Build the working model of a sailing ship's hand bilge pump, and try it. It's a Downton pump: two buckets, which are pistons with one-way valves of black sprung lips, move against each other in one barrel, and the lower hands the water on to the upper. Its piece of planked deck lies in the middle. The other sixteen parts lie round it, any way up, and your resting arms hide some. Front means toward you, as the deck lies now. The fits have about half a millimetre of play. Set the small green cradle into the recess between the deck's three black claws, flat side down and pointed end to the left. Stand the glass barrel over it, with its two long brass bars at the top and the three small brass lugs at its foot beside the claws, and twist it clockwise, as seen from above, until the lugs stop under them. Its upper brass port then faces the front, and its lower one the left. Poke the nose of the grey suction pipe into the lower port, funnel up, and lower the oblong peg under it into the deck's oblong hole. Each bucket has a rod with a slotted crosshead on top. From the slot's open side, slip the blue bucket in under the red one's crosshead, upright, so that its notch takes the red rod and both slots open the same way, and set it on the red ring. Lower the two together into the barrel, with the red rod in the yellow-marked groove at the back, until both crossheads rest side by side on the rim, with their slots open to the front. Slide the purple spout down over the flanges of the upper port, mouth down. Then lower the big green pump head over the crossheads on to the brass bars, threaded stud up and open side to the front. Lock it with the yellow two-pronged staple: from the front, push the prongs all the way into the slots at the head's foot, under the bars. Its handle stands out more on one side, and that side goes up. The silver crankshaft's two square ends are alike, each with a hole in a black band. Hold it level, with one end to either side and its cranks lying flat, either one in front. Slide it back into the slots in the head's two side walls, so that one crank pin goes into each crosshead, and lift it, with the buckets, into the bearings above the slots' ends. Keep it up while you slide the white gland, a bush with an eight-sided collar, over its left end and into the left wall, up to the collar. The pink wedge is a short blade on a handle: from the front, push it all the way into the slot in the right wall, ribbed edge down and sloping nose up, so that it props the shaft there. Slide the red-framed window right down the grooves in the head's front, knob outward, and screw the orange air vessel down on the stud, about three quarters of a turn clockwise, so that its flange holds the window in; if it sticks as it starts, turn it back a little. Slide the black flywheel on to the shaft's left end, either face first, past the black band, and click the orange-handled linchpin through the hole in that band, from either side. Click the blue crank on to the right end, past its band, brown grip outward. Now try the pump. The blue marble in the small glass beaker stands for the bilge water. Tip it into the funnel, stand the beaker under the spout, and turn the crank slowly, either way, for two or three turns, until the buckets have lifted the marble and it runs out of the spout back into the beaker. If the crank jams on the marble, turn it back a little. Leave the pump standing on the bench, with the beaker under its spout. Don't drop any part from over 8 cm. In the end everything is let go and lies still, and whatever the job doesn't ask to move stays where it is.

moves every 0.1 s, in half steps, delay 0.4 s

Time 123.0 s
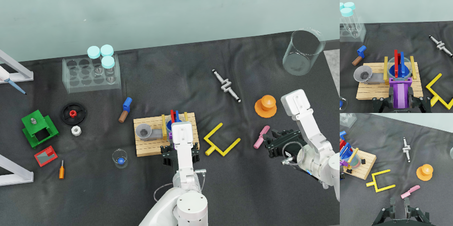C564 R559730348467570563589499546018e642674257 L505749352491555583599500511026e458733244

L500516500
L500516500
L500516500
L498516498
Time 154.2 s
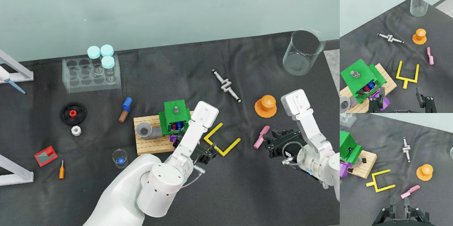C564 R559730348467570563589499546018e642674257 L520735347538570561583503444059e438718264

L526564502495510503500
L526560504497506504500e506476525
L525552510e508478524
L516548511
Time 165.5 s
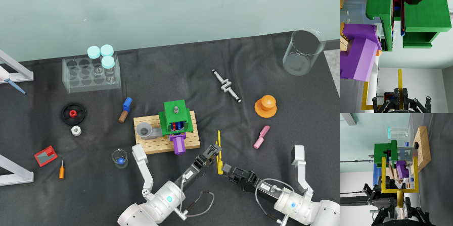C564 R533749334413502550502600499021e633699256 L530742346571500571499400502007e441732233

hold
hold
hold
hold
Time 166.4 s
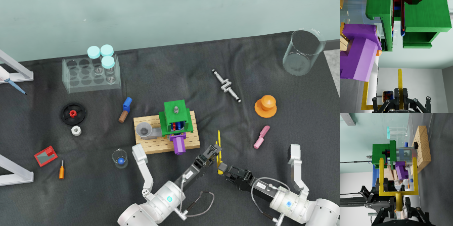C564 R531750334413502550501600499012e632700256 L530742346571501571499400502007e441732233

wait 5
L500500500500500500514
L500500500500500500508
L500500500500500500506
hold
hold
hold
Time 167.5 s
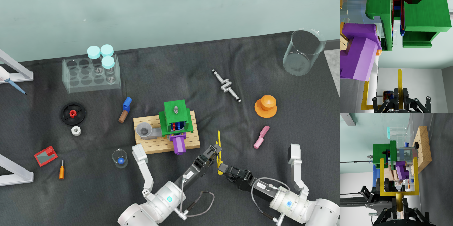C564 R531750334413502550501600499011e632700256 L530742346571500571499400502015e441732233

L490500490
L483500483
L479500482
L486498487
L490498490
L490498490
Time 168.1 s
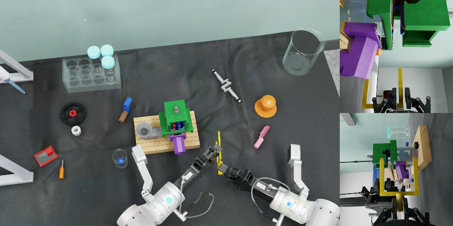C564 R531750334413502550501600499011e632700256 L529743344571501571499400502015e440731231

L488498488
L488498488
L488498488
L489498492
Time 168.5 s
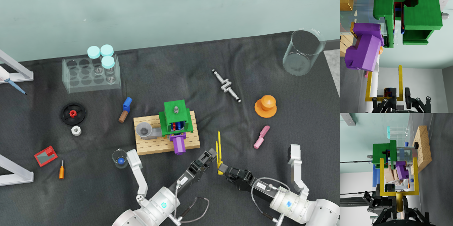C564 R531750334413502550501600499012e632700256 L527743342571501571499400502015e438731229

L495498495
L498496500
hold
hold
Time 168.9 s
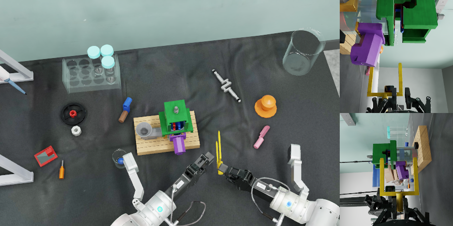C564 R531750334413502550501600499012e632700255 L524743340571501571499400502015e436730227

hold
R488498498503506484490 L476494500504498511500
R477498494505510470490 L451490500506496521500
R470488487508508467490 L437488501507494530500
R472488487508506465490 L437488499508494534500
R473486489508506465490 L441488498508494536500
R473484491508506465490 L443488498508494536500
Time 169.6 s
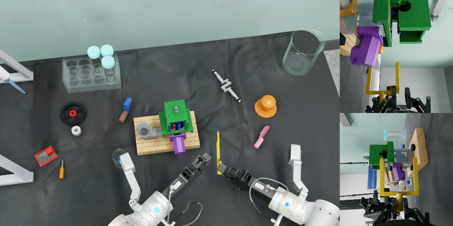C564 R529751334416511553513599500012e633699255 L520742340570504572506400500015e432728226

R473486489508504465490 L449488499508496536500
R473484489508502465490 L451490500508498536500
R473484491506500465490 L453488500506498536500
R471482493504500464490 L453486502506500538500
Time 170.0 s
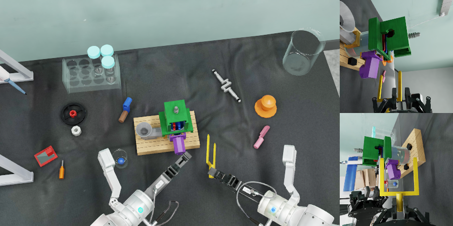C564 R524751332425531559540592503012e635696255 L508740340564517575531405496015e423723224

R472480495504500464490e473524528 L457484501506502538500
R469480493506498466490e466528533 L457486503506502538500
R469482493504496466490 L457486501506502536500
R469484493502496466490 L457486501506504536500
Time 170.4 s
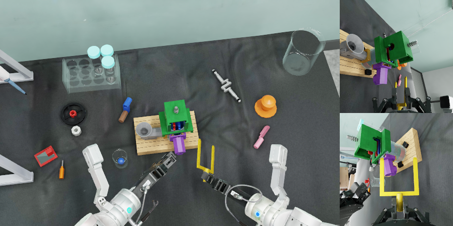C564 R521751329438549561565576505012e632697259 L498739339557530576554416493015e416717224

R470480499502494466490 L457488501504504537500
R470482497500494465490 L457486503504506537500
R469482501500494465490 L457484503502506537500
R469484501498492465490 L453486504502506537500
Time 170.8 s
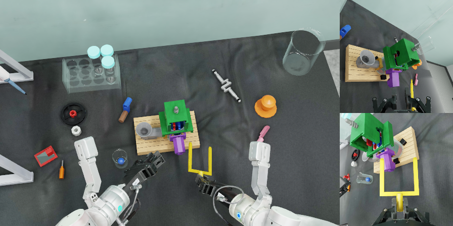C564 R518750328453564561583555506012e625702267 L490737339549542576574433489015e409710226

R471486505496490465490 L455484504502508537500
R472486509496490465490 L451486504502508537500
R475484518496490465490e415308652 L451484504500510535500
R489474541501490458490e404308624 L447486503498510536500
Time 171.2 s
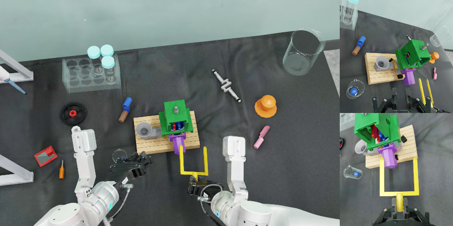C564 R515750326470576557595531508012e613701280 L481736339540553575588455485015e404703229

R495472556506492466490e422364574 L448484505499508532500
R490470559511496486490 L457486503500508524500
R494490535503498494490 L463490502499506520500
R495496519 L471492503500504514500
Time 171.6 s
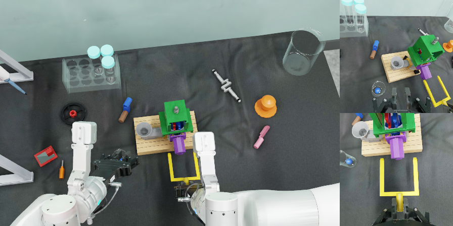C564 R511752325487587547599508513012e600687297 L471734339530563571595479479015e400697231

R494494511e488474508 L477494504500502510500
R495494503e489472506 L479496503499502508500
R499492506 L481496503499502508500
R498496502 L481494503499502506500
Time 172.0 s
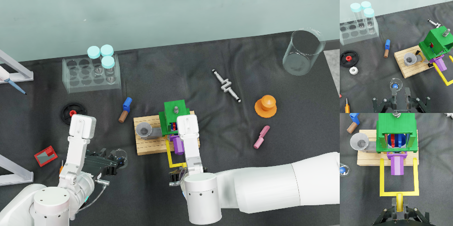C564 R510748333492586551599500515012e592673304 L464732339524568569596492475015e398692233

L481496503499502506500
R498496500 L479496503501500506500
Re493484503 L483496503501500506500
Re493484503 L491498503
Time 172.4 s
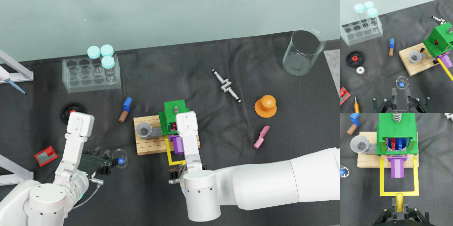C564 R509748334492586551599500515012e591670305 L461731339522570568596497473015e397689233

hold
hold
hold
hold
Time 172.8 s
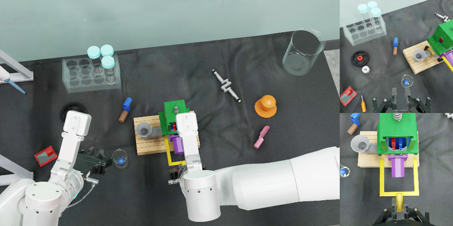C564 R509748334492586551599500515012e591669305 L458731339520571568596500472015e396688232

hold
hold
hold
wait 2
R497502504498500498490
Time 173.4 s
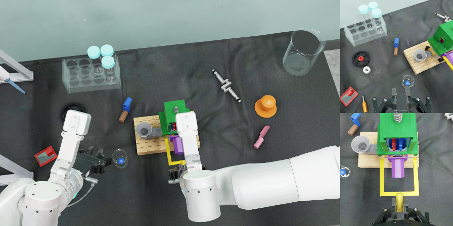C564 R509748334492586551599500516012e591669305 L458731339519571568596500472015e396688233

R497502508
R498500512
R498498510
R499498508
R499498508
R499500506
R499500506
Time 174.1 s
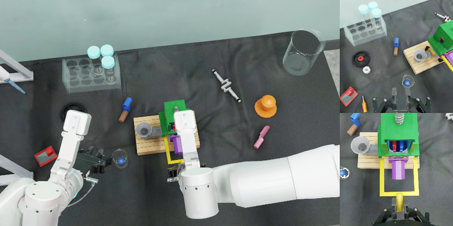C564 R509748335493586550599499516012e590668305 L458731339519571568596500472015e396688233

R499500508
R499500508
R501500508
R501500506
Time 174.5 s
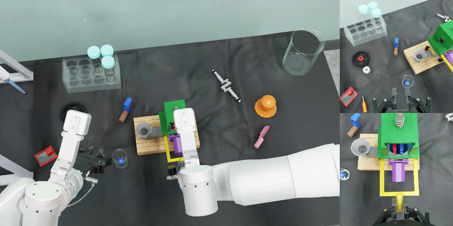C564 R508748336493586550599499516012e590668306 L458731339519571568596500472015e396688233

R501500504
hold
hold
hold
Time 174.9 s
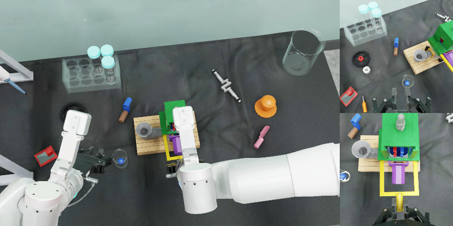C564 R508748337493586550599499516012e589668306 L458731339519571568596500472015e396688233

R498500510500502500509
R497500516
R498500512
R498500510
R496500511500502500500
R496500511
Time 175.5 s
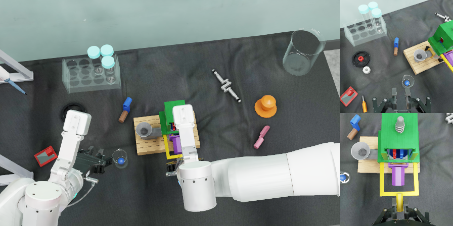C564 R508748339493586550599499515012e589668306 L458731339519571568596500472015e396688233

R496498513502504500500
R495498515
R498500514
R499502506
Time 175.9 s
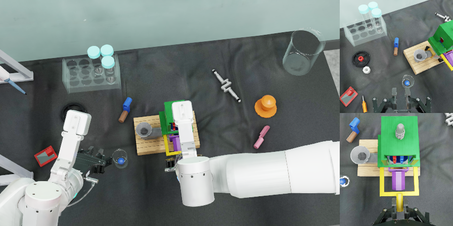C564 R507748341493586550599499514012e588668306 L458731339519571568596500472015e396688233

hold
hold
hold
R499500508
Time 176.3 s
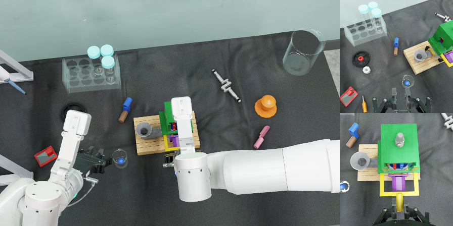C564 R507748343494586551599499513012e587668306 L458731339519571568596500472015e396688233

R497500516
R496500522
R498500526
R499498530
R501498529e500514498
R501498520e502516498
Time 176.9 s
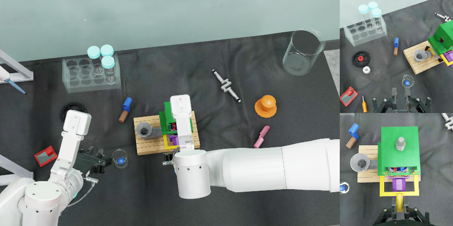C564 R506748344494586550599499513012e587669306 L458731339519571568596500472015e396688233

R502502511500500500500
R502500514
R501500516
R500498512
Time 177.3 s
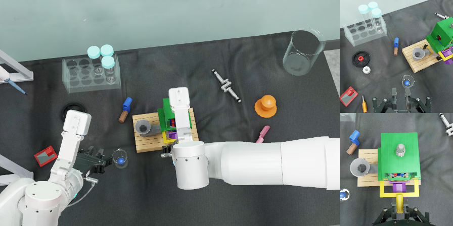C564 R506748349494586551599499513012e586669306 L458731339519571568596500472015e396688233

R500498510
R500498510
R500498510e500514498
R501498506e502514498
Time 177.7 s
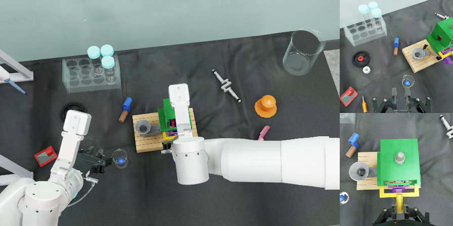C564 R506748351494586551599499514012e586670306 L458731339519571568596500472015e396688233

hold
hold
hold
hold
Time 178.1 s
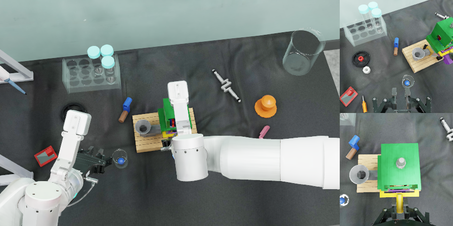C564 R505748353494586551599499514012e586671306 L458731339519571568596500472015e396688233

hold
R502500502502500498514
R502500500502500498508
hold
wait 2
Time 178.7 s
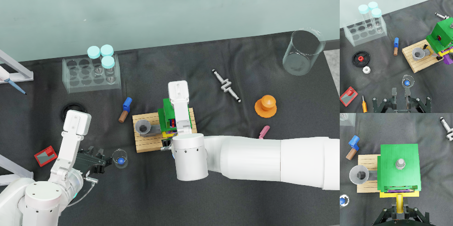C564 R506747353494585552599499514015e586672306 L458731339519571568596500472015e396688233

hold
R500502490
R501502482
R502504478
R505504483
R505504485
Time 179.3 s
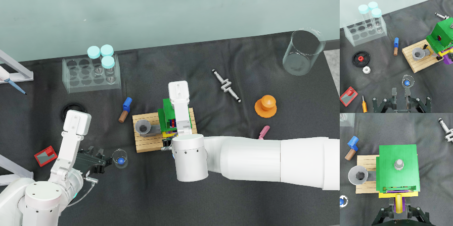C564 R506748352494585552599499513021e586672306 L458731339519571568596500472015e396688233

R504502487
R504502487
R504502487
R503502492
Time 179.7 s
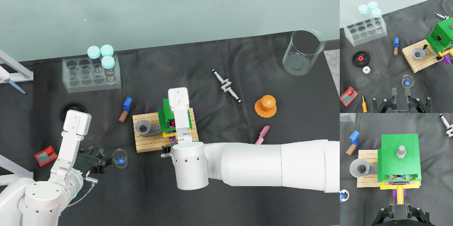C564 R506748348494585552599499514021e587672306 L458731339519571568596500472015e396688233

R503502496
R504502501
R504502501
hold
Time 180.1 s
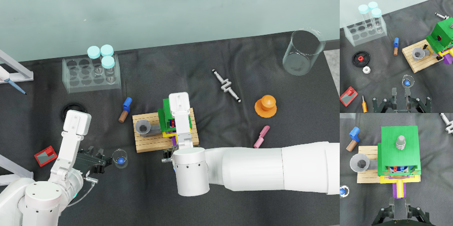C564 R506748346494585552599499514021e587673305 L458731339519571568596500472015e396688233

hold
R502500500500500500479
R502500500500500500479
R500500500500500500489
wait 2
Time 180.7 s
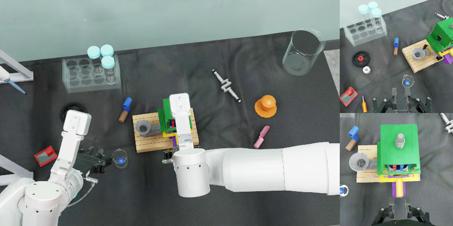C564 R507749346494585552599499514011e588673305 L458731339519571568596500472015e396688233

hold
R499500506
R498500512
R496500513
R494498511
R494498511
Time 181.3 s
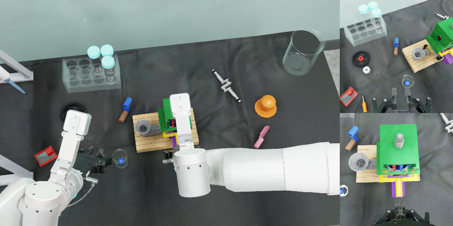C564 R507749346494585552599498514000e588673305 L458731339519571568596500472015e396688233

R496498513
R496498510
R497496504
R497496504
